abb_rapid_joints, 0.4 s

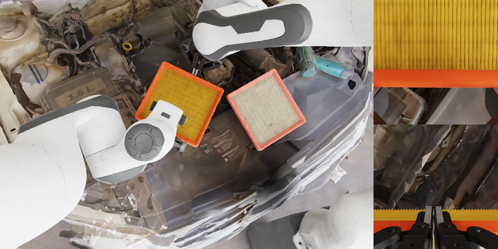R joints -15 18 40 -120 3 136 12, 522 -112 171, -6 23 -97, -58 -80 -15, 1. L joints -107 10 62 -149 34 173 -87, 355 22 117, 39 -10 -92, -58 -80 -15, 85. Camera 39 16 896, 39 -8 -92, -20 -98 0
T_ROB_R: MoveAbsJ [-15.2,17.7,40.3,-120.0,3.0,136.1,11.9], vmax, fine, tool0;
T_ROB_R: g_MoveTo 1.5;
T_ROB_L: MoveAbsJ [-107.5,10.0,61.9,-149.3,33.7,173.2,-87.4], vmax, fine, tool0;
T_ROB_L: g_MoveTo 84.9;

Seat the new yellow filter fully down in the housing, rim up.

T_ROB_R: MoveAbsJ [-14.2,20.8,38.0,-116.8,3.5,137.2,17.6], vmax, fine, tool0;
T_ROB_R: g_MoveTo 0.1;
T_ROB_L: MoveAbsJ [-82.0,11.1,41.0,-144.9,18.3,175.4,-59.8], vmax, fine, tool0;
